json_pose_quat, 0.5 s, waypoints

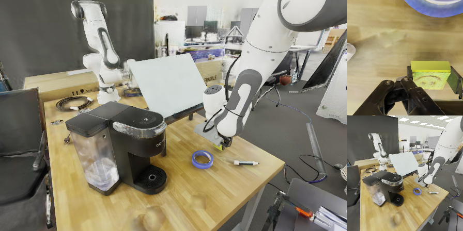R 498 -242 30, -4 -30 -95, 99 -13 0, 52. Camera 216 411 584, 59 -64 -49, -74 -67 -1
{"arm": {"position": [0.498, -0.242, 0.030], "rotation": [0.101, 0.743, 0.651, -0.117], "gripper": 0.052}}

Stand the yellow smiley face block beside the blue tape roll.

{"arm": {"position": [0.420, -0.139, 0.069], "rotation": [-0.110, 0.774, 0.608, 0.139], "gripper": 0.012}}
